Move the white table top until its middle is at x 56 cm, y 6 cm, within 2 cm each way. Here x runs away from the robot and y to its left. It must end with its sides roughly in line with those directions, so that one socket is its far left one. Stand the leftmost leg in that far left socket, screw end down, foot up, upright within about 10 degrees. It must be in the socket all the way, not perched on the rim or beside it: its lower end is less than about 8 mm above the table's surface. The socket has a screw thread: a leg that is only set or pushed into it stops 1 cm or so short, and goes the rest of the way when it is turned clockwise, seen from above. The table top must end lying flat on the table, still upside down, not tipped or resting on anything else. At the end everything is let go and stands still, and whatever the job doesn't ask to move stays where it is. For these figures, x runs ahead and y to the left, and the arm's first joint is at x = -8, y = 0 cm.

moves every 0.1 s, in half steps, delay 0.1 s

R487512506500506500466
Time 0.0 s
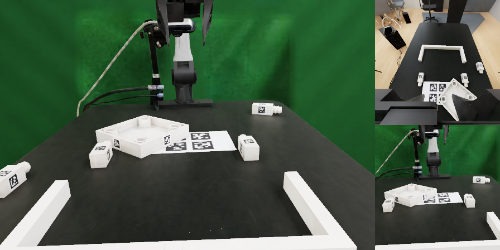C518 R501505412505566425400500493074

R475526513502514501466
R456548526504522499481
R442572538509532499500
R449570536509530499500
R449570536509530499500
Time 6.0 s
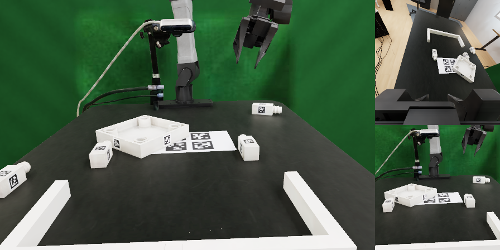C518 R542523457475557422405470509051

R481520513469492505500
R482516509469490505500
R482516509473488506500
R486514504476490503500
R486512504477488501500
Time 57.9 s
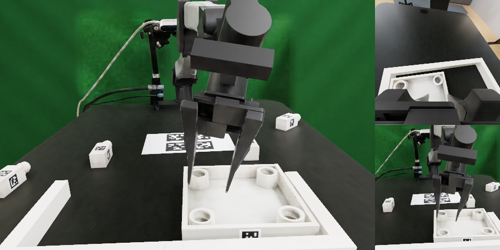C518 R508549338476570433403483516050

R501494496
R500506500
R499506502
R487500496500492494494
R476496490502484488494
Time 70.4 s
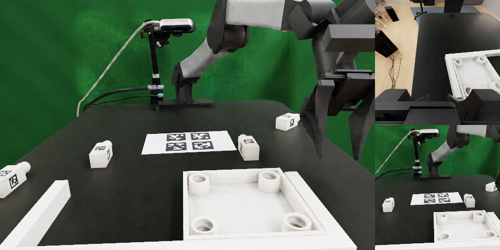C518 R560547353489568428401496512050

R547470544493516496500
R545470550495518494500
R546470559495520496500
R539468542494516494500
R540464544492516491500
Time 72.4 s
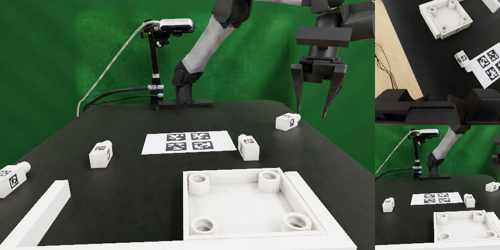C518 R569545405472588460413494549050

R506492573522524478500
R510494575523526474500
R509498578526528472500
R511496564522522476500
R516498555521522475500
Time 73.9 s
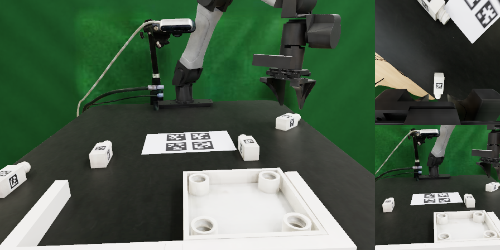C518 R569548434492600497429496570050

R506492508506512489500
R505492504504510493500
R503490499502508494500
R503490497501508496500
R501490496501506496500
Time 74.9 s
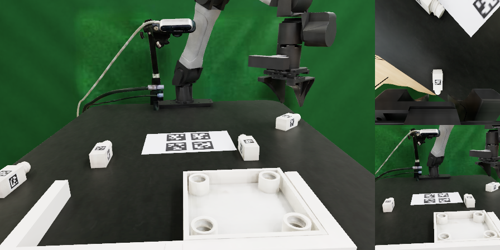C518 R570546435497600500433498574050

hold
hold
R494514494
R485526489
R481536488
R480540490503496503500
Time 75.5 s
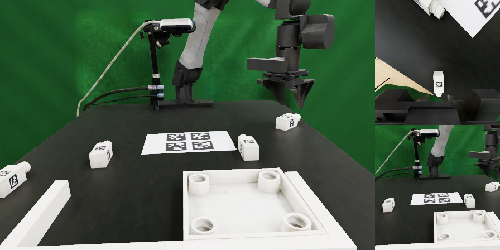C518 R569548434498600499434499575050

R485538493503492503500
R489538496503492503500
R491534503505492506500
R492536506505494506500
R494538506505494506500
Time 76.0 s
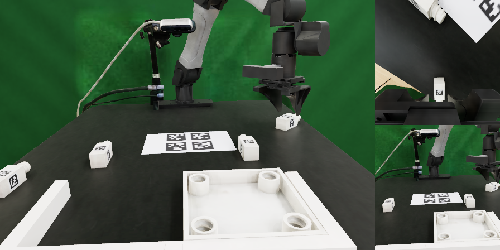C518 R567552431499600498434501575050

R493542508506494506500
R494542506506494506500
R494544506506494506500
R493542508506496506500
R493536508506496506500
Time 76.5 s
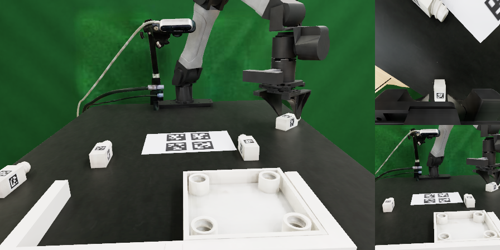C518 R567554431500600497434502575050

R494530506506496506500
R494528506506496506500
R494528506506496506500
R494528506506496506500
R496522505505496506500
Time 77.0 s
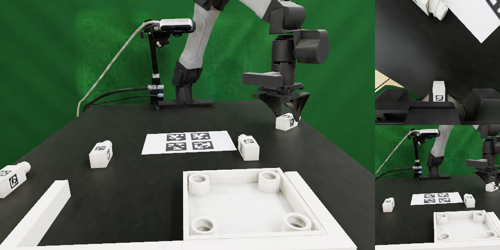C518 R566556432499600499433500575050

R497512501
hold
hold
hold
hold
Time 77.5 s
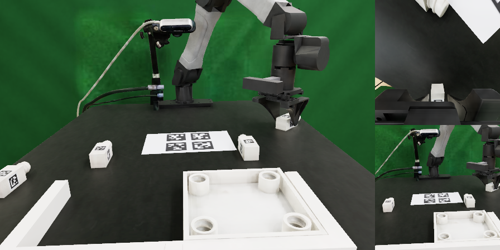C518 R566559432497600501432498574050

R501500498500500500464
R501498498500500500464
R501498498498500499479
R501498498498500499488
R500498500500500500488
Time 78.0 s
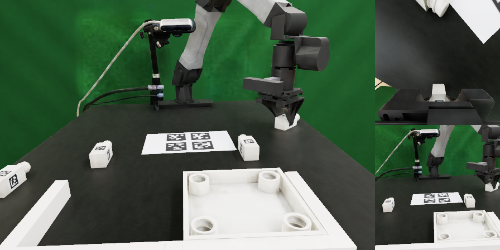C518 R566559432497600501432497573027

R500498500500500500488
R503484497495500496490
R506468494492500493490
R503448503494498498490
R499426510497496503490
R506400495487490506490
R519384473475484507490
R520404450463474509490
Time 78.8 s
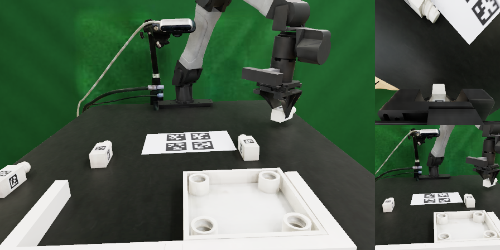C518 R564552434491600504431491572027

R514432437459470516490
R503464425459468523490
R498484420459468529490
R501498416461466532490
R508496410461466532490
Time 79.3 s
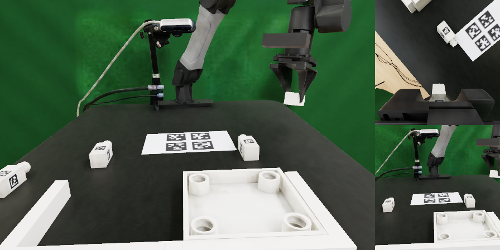C518 R567542421483596478420499560027

R517486407460466527490
R521482406459466525490
R516484431469474519490
R518484436472474521490
R526484431471474520490
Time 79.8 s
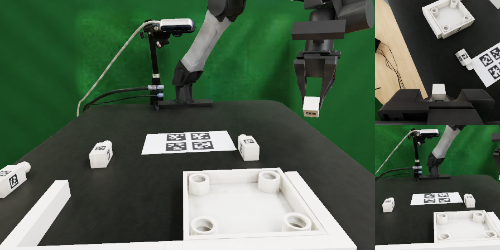C518 R570542404478586454410500544027

R531484434472476516490
R533484437474476517490
R536482434472474516490
R538480432472476514490
R538480439474474515490
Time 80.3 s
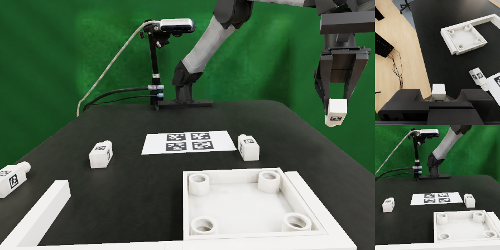C518 R577540387481573434404502529027

R544478434474474515490
R545478439474474515490
R543476436475474513490
R541474436477474514490
R540472435477474514490
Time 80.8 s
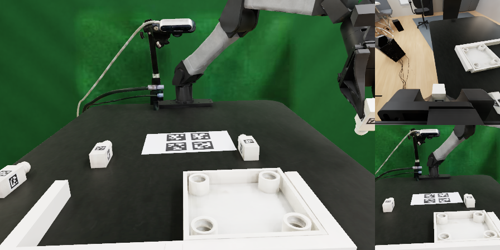C518 R586537374490560421401503515027

R521474429480472510490
R503476423484472510490
R489478415487470508490
R486486437492478506490
R477492447496476505490
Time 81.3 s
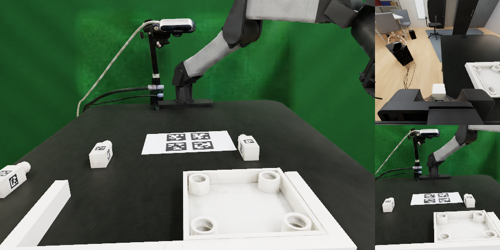C518 R588532357501547412400500499027

R475492448499472504490
R473492441499466502490
R475496452499474502490
R468494450498472499490
R467492452498470499490
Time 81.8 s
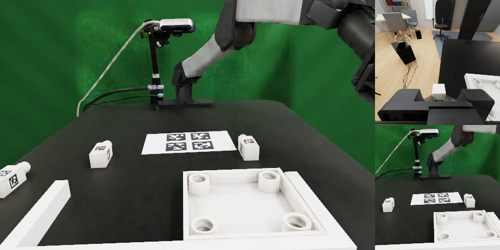C518 R579531346511546412401498487027

R465492451498464499490
R474494462498472499490
R465492464497470497490
R461492464495468496490
R455494465497462497490
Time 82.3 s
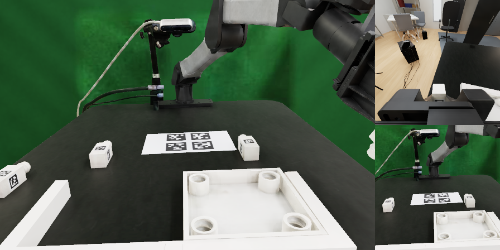C518 R570530337523545414403499474027

R464502480502472501490
R459500485500470500490
R457498484501468498490
R454502487501464498490
R439506493503464499490
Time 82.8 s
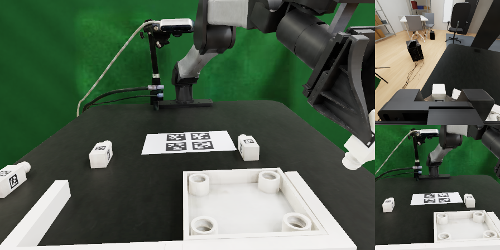C518 R557531331536545418409500459027

R430508495502464501490
R434514502504464501490
R440516510504464501490
R443512513500464500490
R453510516500466500490
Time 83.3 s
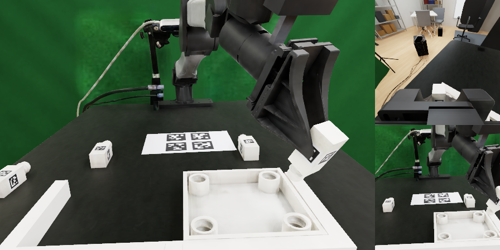C518 R540534329548548427416501445027

R452518525504468501490
R457516528504470501490
R465514525502474501490
R470512522502476501490
R486508519502482501490
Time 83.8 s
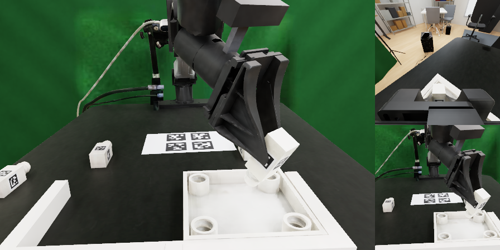C518 R527537333558551436425502434027

R492502512498484499490
R493496508496488499490
R491498510498488499490
R486502512500490500490
R484502512500492500490
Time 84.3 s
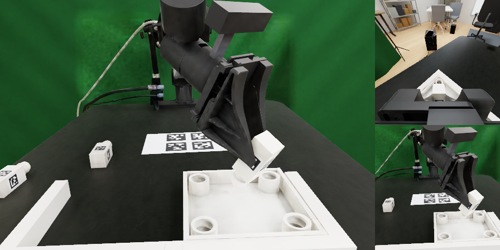C518 R524538335562552441430501429027

R484502510501492498490
R486504512503492499490
R490500512501492498490
R496496505499494497490
R501496504
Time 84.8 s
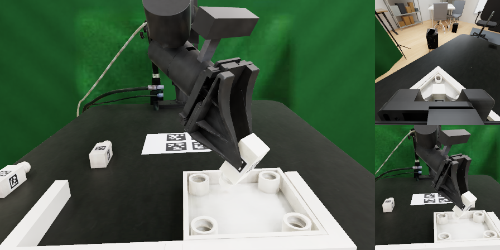C518 R520540336563553443432501426027

R505496504
R505496504
R503496503
R503496503
hold
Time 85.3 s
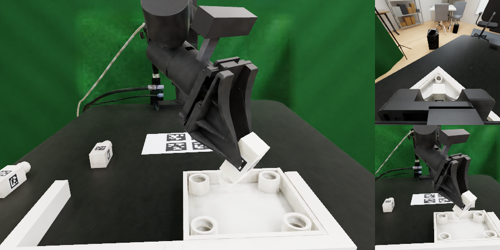C518 R521539337564552444433502425027

hold
hold
hold
R508490488494500494490
R519480474485498487490
R530472465480498477490
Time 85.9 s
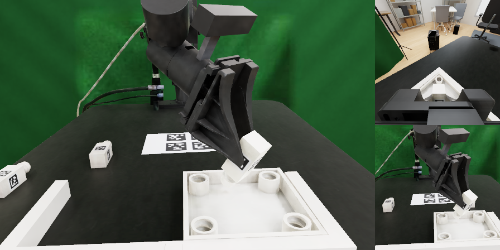C518 R522536334566547441434498425027

R538478472485496468490
R543486482491496463490
R546484487489494461490
R547492496492492460490
R549496503494492458490
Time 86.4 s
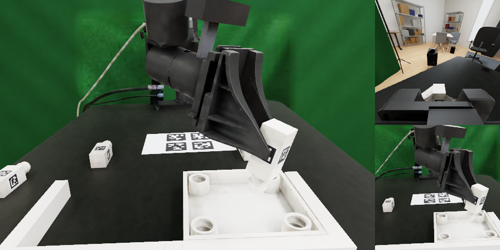C518 R527531325573521435435492424027

R547508511494490460490
R541528515498490461490
R534546517509492471490
R527566515523494482490
R524566512522496490490
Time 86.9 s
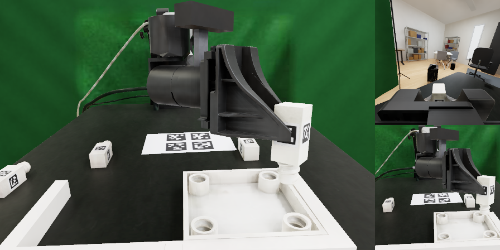C518 R531527324577495437437492423027

R520550509514496494490
R520542509510496495490
R518544508508498496490
R518544508508498496490
R518542508509498497490
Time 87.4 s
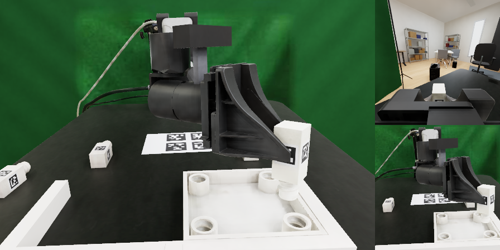C518 R531531324578495437437497422027

R518538508509498497490
R518534508509498497490
R518532508509498497490
R517530507509498497490
R518532508507498498490
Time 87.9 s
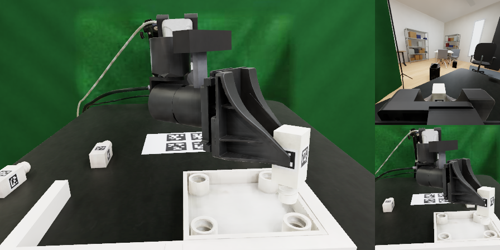C518 R532533324578495437437498422027

R517528505507498498490
R513520504
R506506500
hold
R494494498
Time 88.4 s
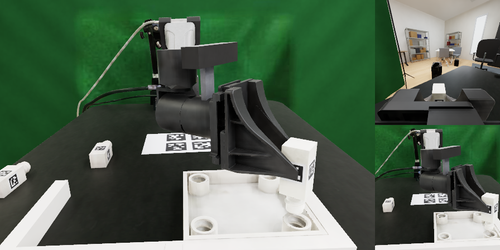C518 R534537326579497439439501421027

R494494498
R494494498
R496494499
R496494499
R496494499
R498494499
R498494499
R500496500
R501504498
R501514498
R501514498
R501522498
R501530496
R501534496
R500534494
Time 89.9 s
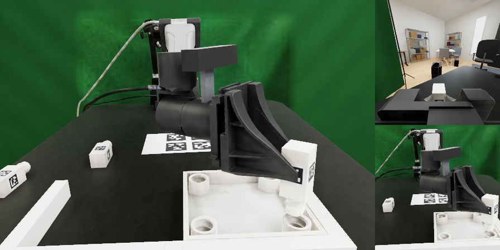C518 R534539325579496439439501421027

R501526492
R501532492
R500532494
R499532496
R499528496
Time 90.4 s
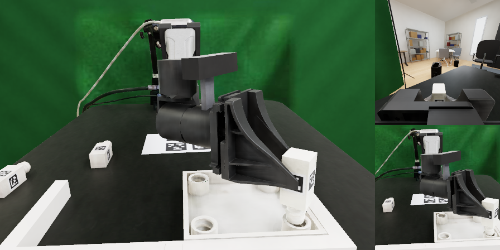C518 R534541325579496439438500421027

R499516496
R499510496
R501502496
hold
hold
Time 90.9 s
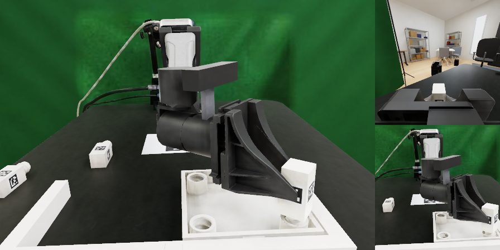C518 R534543324579496438438501421027

hold
hold
R498500499500510500490
R498500499500518500490
R498502499502530501490
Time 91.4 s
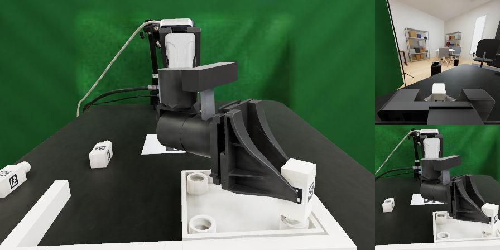C518 R534543324578496438438500422027

R498502499504538501490
R497502497504546501490
R494502498504550501490
R494508498504554499490
R492512499504556499490
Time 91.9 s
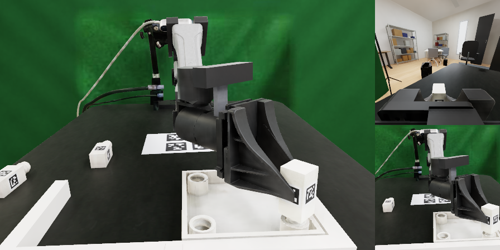C518 R534543324562495421421499438027

R490520499504558499490
R489528501506560502490
R487532502506562502490
R484536505508562502490
R483538507510562503490
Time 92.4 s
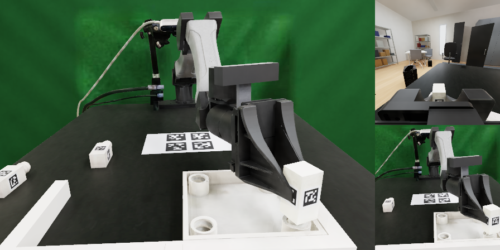C518 R535543322530493405405500469026

R481538508510562503490
R480538510510562503490
R480536510510562503490
R480536510510560503490
R479536512510560503490
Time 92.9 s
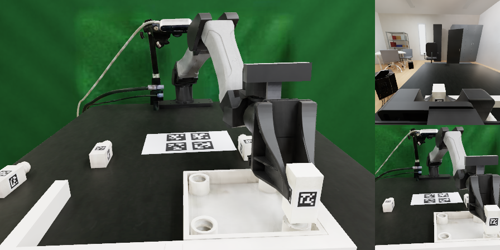C518 R534544322499493400400499501026

R479536512508558501490
R479536514508556501490
R477536514508550502490
R479536514508546502490
R479536514508540502490
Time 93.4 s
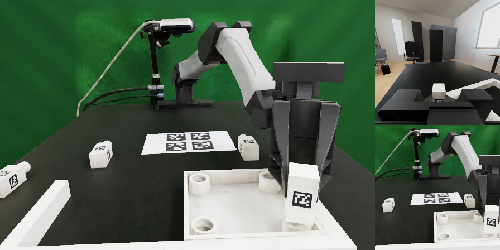C518 R534544322467494406406499533026

R479536514508536502490
R481530515508532502490
R483524514508530502490
R483512514508522502490
R483500514506516502490
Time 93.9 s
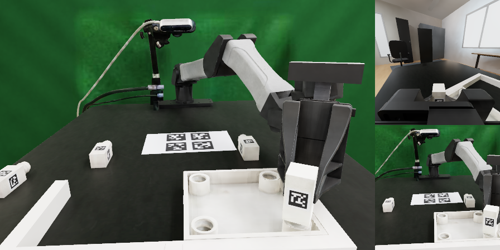C518 R533544322451495413413500550026

R486500512505510504490
R488500511505508504490
R491500510505508504490
R491502510505508504490
R491500510505506504490
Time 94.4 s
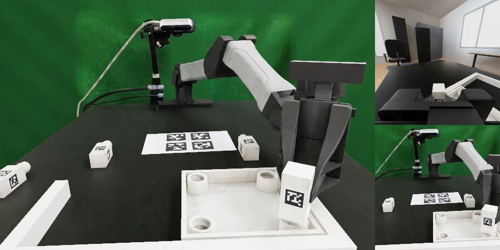C518 R532544323448495415415499552026

R493500508503506503490
R493502508504504501490
R494502506
R496502505
R497502503
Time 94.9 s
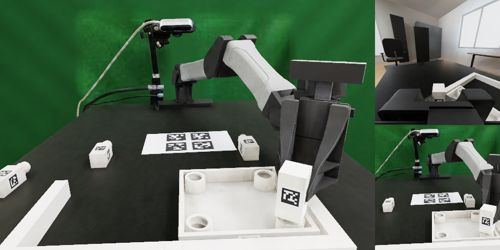C518 R531544323446496416416498554026

hold
hold
hold
hold
hold
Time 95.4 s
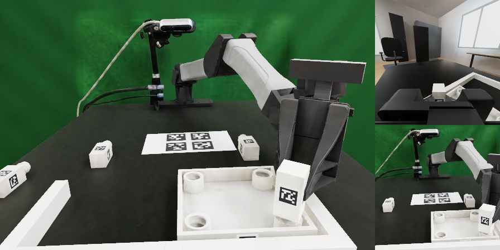C518 R531544324446496416416497554026

hold
R501474498494500498540
R501446498490500497540
R506442495491484495535
R510428488489468494513
R519422479486452491500
